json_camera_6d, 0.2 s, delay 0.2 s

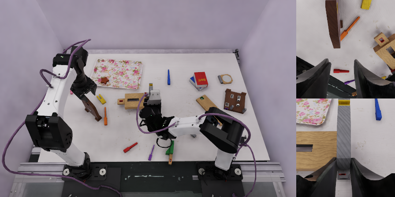R 17 21 990, -4 -69 72, 100 -3 3, 18. L -269 -13 891, -15 35 92, 67 -65 36, 41. Camera 952, 0 -53 -85
{"right": {"position": [0.017, 0.021, 0.990], "rotation": [-0.003, -0.725, -0.689, 0.999, -0.029, 0.026], "gripper": 0.018}, "left": {"position": [-0.269, -0.013, 0.891], "rotation": [-0.730, -0.670, 0.136, 0.667, -0.655, 0.355], "gripper": 0.041}}

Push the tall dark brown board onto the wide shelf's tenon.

{"right": {"position": [0.017, 0.020, 0.990], "rotation": [-0.003, -0.725, -0.689, 0.999, -0.029, 0.026], "gripper": 0.006}, "left": {"position": [-0.273, -0.003, 0.891], "rotation": [-0.723, -0.681, 0.116, 0.661, -0.633, 0.402], "gripper": 0.040}}
